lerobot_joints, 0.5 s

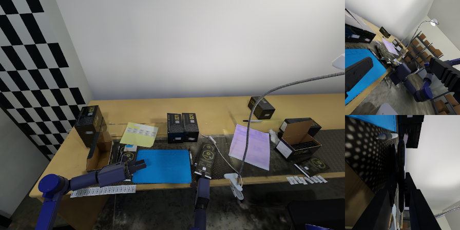R joints -51 87 10 -71 -65 84 16, 554 -154 33, 98 -21 -6, 6 -1 100, 9. L joints 56 106 -95 -91 -68 77 29, 506 123 205, 34 -94 0, -67 -24 70, 82. Base. Camera 170 0 744, 77 0 -64, 1 -100 1
{"right_j1.pos": -50.7, "right_j2.pos": 87.5, "right_j3.pos": 9.9, "right_j4.pos": -71.4, "right_j5.pos": -64.8, "right_j6.pos": 83.9, "right_j7.pos": 15.6, "right_grip.pos": 11, "left_j1.pos": 56.0, "left_j2.pos": 106.4, "left_j3.pos": -95.4, "left_j4.pos": -91.4, "left_j5.pos": -68.1, "left_j6.pos": 76.5, "left_j7.pos": 28.6, "left_grip.pos": 100, "forward.pos": 0.0, "left.pos": 0.0, "turn_left.pos": 0.0}

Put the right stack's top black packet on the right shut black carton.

{"right_j1.pos": -50.5, "right_j2.pos": 87.9, "right_j3.pos": 8.5, "right_j4.pos": -70.0, "right_j5.pos": -68.9, "right_j6.pos": 85.8, "right_j7.pos": 17.5, "right_grip.pos": 0, "left_j1.pos": 56.0, "left_j2.pos": 106.4, "left_j3.pos": -95.4, "left_j4.pos": -91.4, "left_j5.pos": -68.1, "left_j6.pos": 76.5, "left_j7.pos": 28.6, "left_grip.pos": 100, "forward.pos": -0.2, "left.pos": -0.1, "turn_left.pos": 0.0}
